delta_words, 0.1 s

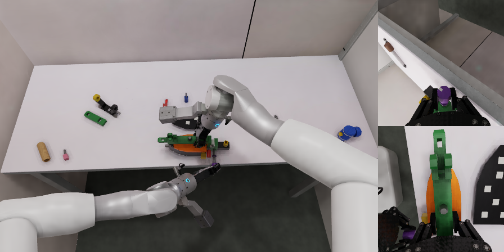R 15 783 363, -25 97 2, 0 -2 100, 26. L 79 843 287, 61 58 53, -70 72 2, 20. Camera 867, -1 88 47, 100 1 0

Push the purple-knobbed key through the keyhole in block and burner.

R right 0 tipaway 0 close 26 L left 1 up 1 away 18 tipaway 0 close 20
